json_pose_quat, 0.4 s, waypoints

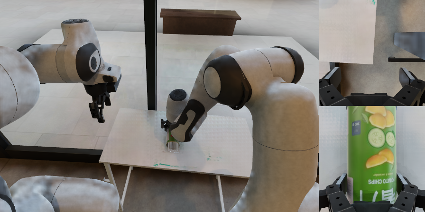R 522 -27 41, 26 0 -96, -3 -100 -1, 66. L 334 248 338, 0 -5 -100, -100 0 0, 85. Camera -164 24 829, 74 3 -67, 5 -100 1
{"right": {"position": [0.522, -0.027, 0.041], "rotation": [0.001, -0.991, 0.013, -0.133], "gripper": 0.066}, "left": {"position": [0.334, 0.248, 0.338], "rotation": [0.017, 0.707, -0.707, 0.019], "gripper": 0.085}}

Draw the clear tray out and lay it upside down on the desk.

{"right": {"position": [0.513, -0.036, 0.138], "rotation": [-0.026, -0.970, 0.207, -0.124], "gripper": 0.027}, "left": {"position": [0.403, 0.216, 0.330], "rotation": [0.220, 0.669, -0.676, 0.216]}}
